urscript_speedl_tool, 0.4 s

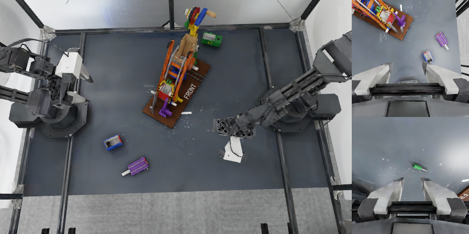R 197 899 233, 0 99 13, -98 -3 18, 34. L -285 670 298, 50 86 -2, -5 0 -100, 61. Camera 968, -1 95 30, 100 1 0

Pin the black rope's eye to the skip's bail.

speedl(in_tool([0.006, -0.008, -0.007, -0.13, -0.04, -0.71]), a=5) # right
rq_move(112) # right
speedl(in_tool([0.000, 0.000, 0.000, 0.00, 0.00, 0.00]), a=5) # left
rq_move(0) # left
